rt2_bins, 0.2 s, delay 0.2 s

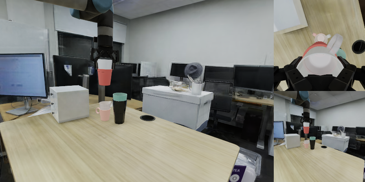R 649 -23 290, 0 1 -100, 88 -48 -1, 75. Camera 141 -589 329, 80 56 -20, 58 -81 5

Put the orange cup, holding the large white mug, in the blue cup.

0 135 111 123 128 128 133 150
